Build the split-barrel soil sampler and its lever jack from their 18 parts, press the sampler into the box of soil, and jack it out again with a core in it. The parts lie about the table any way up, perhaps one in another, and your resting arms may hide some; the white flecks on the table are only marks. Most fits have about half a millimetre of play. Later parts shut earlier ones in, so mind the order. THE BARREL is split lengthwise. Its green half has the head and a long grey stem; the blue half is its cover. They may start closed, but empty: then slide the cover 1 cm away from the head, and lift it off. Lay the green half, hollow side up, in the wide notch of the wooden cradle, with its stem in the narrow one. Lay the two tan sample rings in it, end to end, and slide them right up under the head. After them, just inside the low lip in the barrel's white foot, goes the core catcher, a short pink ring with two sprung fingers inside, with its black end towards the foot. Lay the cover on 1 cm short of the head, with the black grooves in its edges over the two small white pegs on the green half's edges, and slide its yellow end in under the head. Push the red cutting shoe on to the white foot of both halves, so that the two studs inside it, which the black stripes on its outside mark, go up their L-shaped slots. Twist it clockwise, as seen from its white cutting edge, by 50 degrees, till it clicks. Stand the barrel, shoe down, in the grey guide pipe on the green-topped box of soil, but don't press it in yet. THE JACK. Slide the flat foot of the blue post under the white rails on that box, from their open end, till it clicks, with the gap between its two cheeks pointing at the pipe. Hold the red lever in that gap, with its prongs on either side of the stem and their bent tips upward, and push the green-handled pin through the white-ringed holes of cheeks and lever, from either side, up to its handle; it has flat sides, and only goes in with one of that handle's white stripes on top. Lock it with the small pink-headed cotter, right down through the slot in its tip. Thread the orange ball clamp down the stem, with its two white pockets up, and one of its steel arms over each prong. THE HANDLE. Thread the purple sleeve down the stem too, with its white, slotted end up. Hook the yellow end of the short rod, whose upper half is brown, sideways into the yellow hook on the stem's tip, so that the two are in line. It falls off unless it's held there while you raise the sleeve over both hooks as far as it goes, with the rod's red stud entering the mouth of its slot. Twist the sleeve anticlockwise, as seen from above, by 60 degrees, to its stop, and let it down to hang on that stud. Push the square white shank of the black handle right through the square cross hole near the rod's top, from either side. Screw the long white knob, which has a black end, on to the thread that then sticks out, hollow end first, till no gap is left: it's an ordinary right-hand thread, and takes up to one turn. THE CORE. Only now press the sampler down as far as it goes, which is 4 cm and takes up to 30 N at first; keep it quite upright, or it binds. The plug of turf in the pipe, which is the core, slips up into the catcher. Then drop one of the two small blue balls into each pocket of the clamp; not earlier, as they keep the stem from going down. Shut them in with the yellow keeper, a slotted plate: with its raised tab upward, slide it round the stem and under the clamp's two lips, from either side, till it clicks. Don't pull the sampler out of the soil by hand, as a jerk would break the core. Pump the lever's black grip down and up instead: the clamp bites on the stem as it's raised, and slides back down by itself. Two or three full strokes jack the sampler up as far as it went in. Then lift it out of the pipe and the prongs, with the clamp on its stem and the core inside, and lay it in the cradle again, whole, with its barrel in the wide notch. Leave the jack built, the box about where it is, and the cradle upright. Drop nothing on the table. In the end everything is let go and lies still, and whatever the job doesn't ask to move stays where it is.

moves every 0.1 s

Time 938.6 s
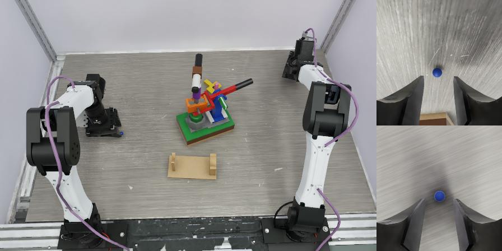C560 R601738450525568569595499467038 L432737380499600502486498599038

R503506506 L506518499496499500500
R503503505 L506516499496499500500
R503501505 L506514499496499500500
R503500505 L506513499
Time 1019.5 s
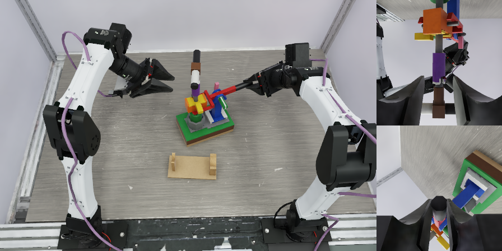C560 R544698405457571556533570437018 L483680387570571495508500600037

R497491496503497497490
R497494496502497501490
R497496496500496506490
R497500495499496510490
R496504495497496514490
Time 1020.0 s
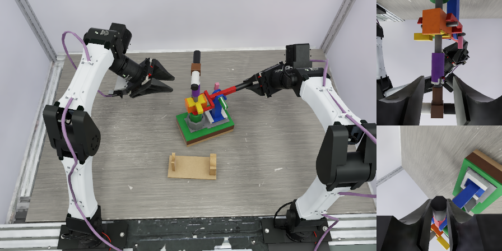C560 R544698405455570556532571437018 L483680387570571495508500600037

R495507495496496517490
R494509495494496519490
R493512494492497521490
R493514494491498521490
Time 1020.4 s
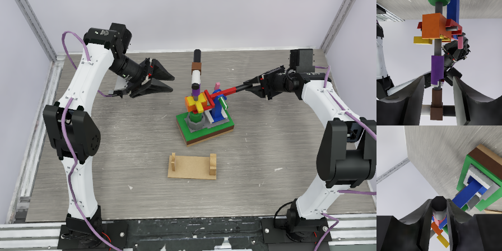C560 R544701405446565553524573436018 L483680387570571495508500600037

R493510494492498517490
R494509495492498515490
R495508495493499513490
R495510495492499513490
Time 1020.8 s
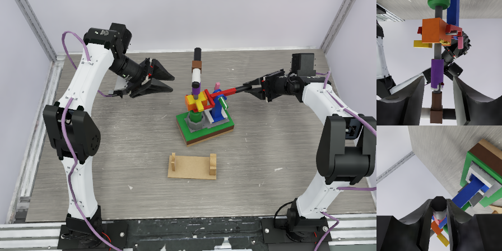C560 R544703405439561551519574435019 L483680387570571495508500600037

R495512495491501513490
R496515496490501512490
R496515496489502511490
R497514496489502509490
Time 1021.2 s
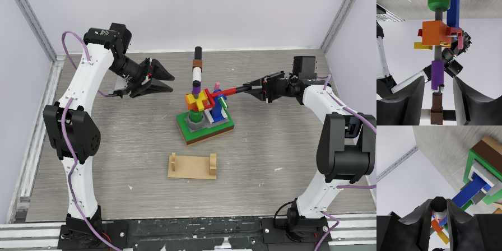C560 R544703405435557551515575435019 L483680387570571495508500600037

R497513496490502507490
R498513496489503506490
R497513496489503505490
R498513496489503505490
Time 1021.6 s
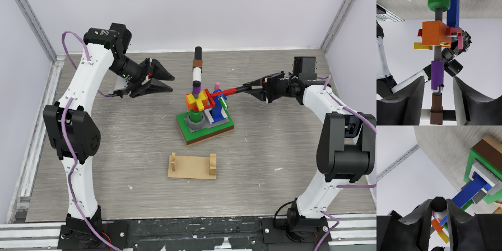C560 R544703405434556550514575435019 L483680387570571495508500600037

R498513496489503505490
R499513496489503505490
R498513496489503505490
R498513496489503505490
R498513496489503505490
R499513496489503505490
R498513496489503505490
R498513496489503505490
R500508500492504500490
R502502504494506495490
R504497504496506489490
R506493504498507484490
R507488504501507480490
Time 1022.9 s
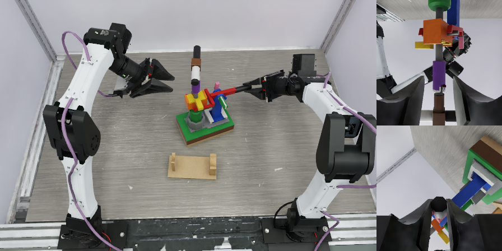C560 R544703405438561550517573433019 L483680387570571495508500600037

R508483504504506477490
R507479504507505477490
R506474504509503477490
R504474503510501479490
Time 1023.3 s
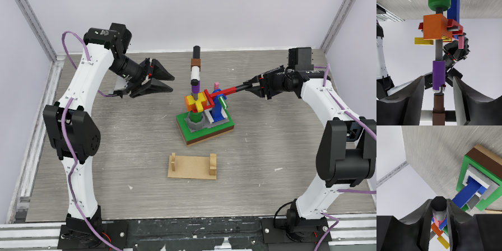C560 R544701405449568553526570434018 L483680387570571495508500600037

R502474502510500482490
R500482500507499487490
R499490497504499492490
R498492497503498495490
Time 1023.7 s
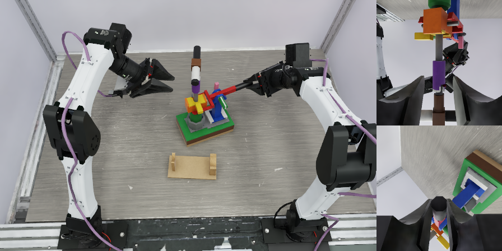C560 R544697405457571556533570437018 L483680387570571495508500600037

R497492496503497497490
R497494496502497501490
R497497496500496505490
R497500496499496509490
R497504496498496513490
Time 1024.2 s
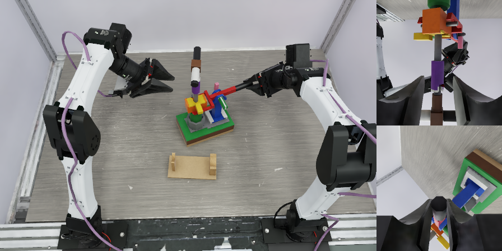C560 R544698405455570555532570437018 L483680387570571495508500600037

R495507496496496516490
R494509495495496518490
R494511495493497519490
R494513494492498520490
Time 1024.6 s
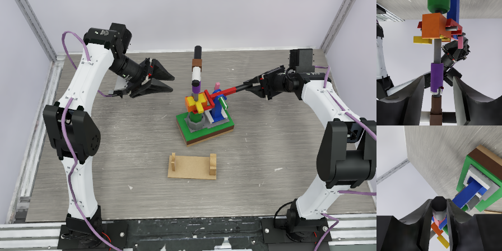C560 R544700405448566554526573437018 L483680387570571495508500600037

R494510495492498516490
R494509495493498515490
R495506496495498512490
R495507496495499511490
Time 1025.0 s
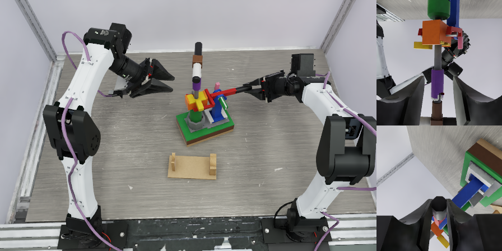C560 R544703405440562551517572433018 L483680387570571495508500600037

R496508497494499511490
R496510497493499510490
R495510497493500509490
R496510497493500508490
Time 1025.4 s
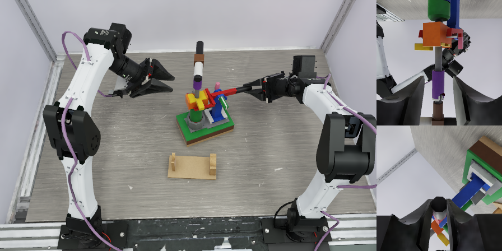C560 R544704405436559550515573433019 L483680387570571495508500600037

R496510496493501506490
R497510497493502505490
R497510497492502505490
R498510497492502505490
